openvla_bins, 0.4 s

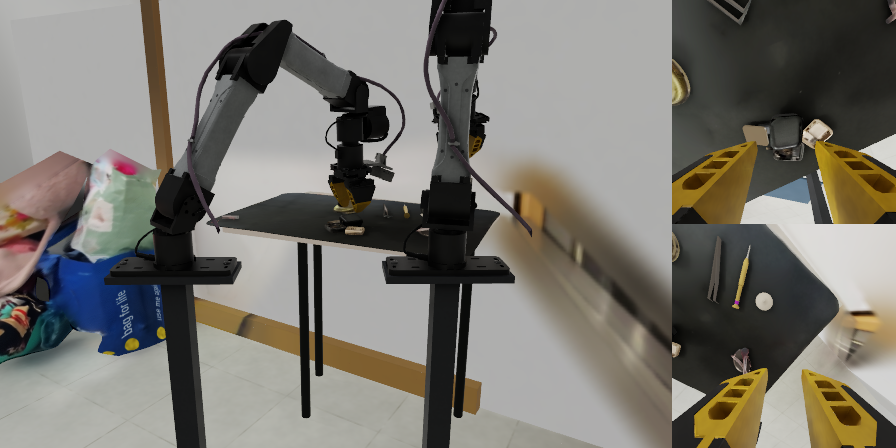R 277 -156 1128, 7 88 48, 96 -18 19, 33. L 35 -45 1125, 4 95 30, 45 25 -86, 58. Camera 312, 0 -96 -27

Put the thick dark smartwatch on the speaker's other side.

128 128 128 128 128 128 92 127 138 130 124 128 132 157
